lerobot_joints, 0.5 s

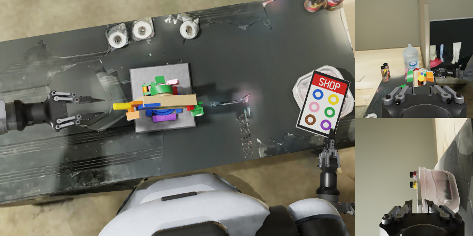R joints -88 70 29 41 119 -12 -77, 213 -491 109, 97 -25 3, 3 2 -100, 27. L joints 14 -10 44 -101 -59 -20 59, 345 142 446, -1 -96 -29, -100 2 -3, 27. Camera 118 1 1500, 16 -3 -99, -18 -98 0
{"right_j1.pos": -88.5, "right_j2.pos": 70.0, "right_j3.pos": 28.5, "right_j4.pos": 41.2, "right_j5.pos": 118.6, "right_j6.pos": -12.3, "right_j7.pos": -77.2, "right_grip.pos": 30, "left_j1.pos": 14.4, "left_j2.pos": -9.7, "left_j3.pos": 43.7, "left_j4.pos": -101.2, "left_j5.pos": -58.6, "left_j6.pos": -19.8, "left_j7.pos": 58.8, "left_grip.pos": 30}

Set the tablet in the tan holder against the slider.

{"right_j1.pos": -87.8, "right_j2.pos": 70.3, "right_j3.pos": 30.1, "right_j4.pos": 41.4, "right_j5.pos": 117.3, "right_j6.pos": -13.2, "right_j7.pos": -75.6, "right_grip.pos": 25, "left_j1.pos": 14.4, "left_j2.pos": -9.7, "left_j3.pos": 43.7, "left_j4.pos": -101.2, "left_j5.pos": -58.6, "left_j6.pos": -19.8, "left_j7.pos": 58.8, "left_grip.pos": 30}
